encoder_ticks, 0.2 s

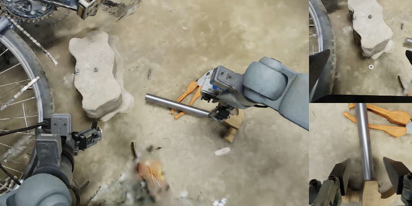R joints -22 49 -46 75 26 -40 -28, 462 -169 75, 15 24 -96, 88 -47 1, 48. L joints 39 -28 45 -117 -73 3 -49, 430 190 231, 73 -11 -67, -14 -99 0, 101. Camera 100 38 1188, 34 -4 -94, -13 -99 0
1800,2609,1527,2906,2340,1596,1730,48,2494,1732,2562,713,1217,2077,1496,101

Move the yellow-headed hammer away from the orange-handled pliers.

1829,2624,1483,2876,2355,1612,1720,48,2494,1732,2562,712,1217,2077,1496,101
